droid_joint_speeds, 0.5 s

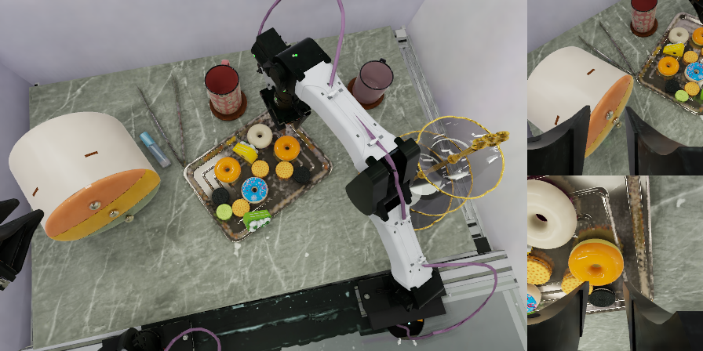R joints 23 145 144 -82 2 8, 441 -121 86, 13 1 -99, 25 -97 2, 34. L joints 21 61 92 -63 46 33, 259 292 399, 82 -44 -37, -52 -85 -13, 34. Camera 148 3 761, 25 -5 -97, -20 -98 0

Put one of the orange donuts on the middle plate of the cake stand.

[0.01, 0.04, 0.03, -0.02, -0.01, 0.00, 0.60, 0.10, -0.03, 0.00, -0.06, 0.07, 0.06, 0.60]
